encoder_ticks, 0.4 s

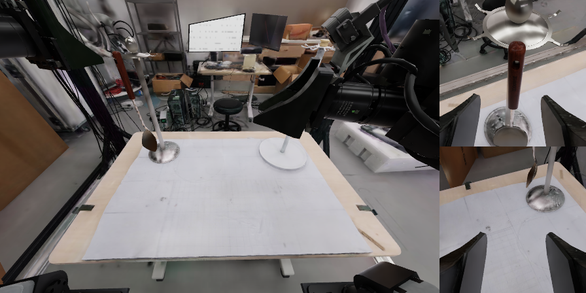R joints 17 58 53 4 -53 0, 255 -94 342, 36 93 -1, 93 -36 -2, 51. L joints 12 72 80 -13 36 2, 393 290 405, 91 -42 -7, -42 -91 3, 52. Camera -1 -2 477, 75 -2 -66, -2 -100 1
2236,2708,2655,2092,1449,2051,51,2181,2868,2957,1899,2463,2068,52

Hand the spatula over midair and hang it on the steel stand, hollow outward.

2236,2708,2655,2092,1449,2051,51,2189,2853,2962,1877,2487,2079,53
